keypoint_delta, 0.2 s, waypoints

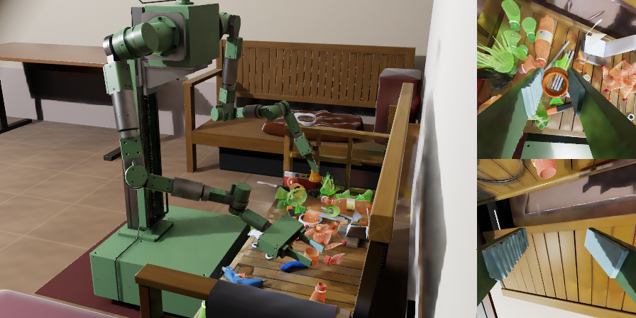R 220 758 1259, 80 25 -54, 58 -10 81, 72. L 315 729 1880, 45 86 -24, -13 -20 -97, 30. Base. Camera 916, 0 34 94, 100 0 0

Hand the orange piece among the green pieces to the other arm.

R500500500497500497503500504 L496457434477467443506475420 B500500500
